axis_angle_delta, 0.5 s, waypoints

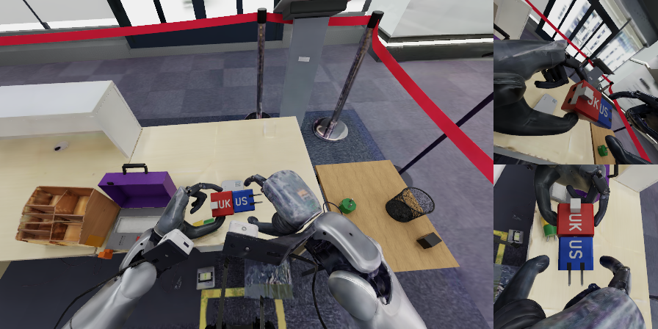R 386 -35 285, 35 56 -75, 88 8 47, 64, tips 72 71 134, 63 154 132, 38 110 68, 21 117 74, -1 120 70. L 389 35 266, 20 -96 -21, -88 -8 -47, 48, tips 54 -90 137, 45 -156 139, 17 -116 74, -1 -125 83, -22 -128 77. Camera 227 -33 638, 58 1 -82, -3 -100 -3

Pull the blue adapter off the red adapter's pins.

right position: 0.6 0.9 -1.3; rotation: -0.01 0.99 -0.12 0.1; gripper: 6.8; thumb: 0.0 0.0 0.0; index: 0.0 -0.1 0.0
left position: 0.0 0.0 0.0; rotation: 0.33 -0.93 0.18 0.1; gripper: 3.5; thumb: 0.0 0.1 0.0; index: 0.0 0.0 0.0; middle: 0.0 0.0 0.0
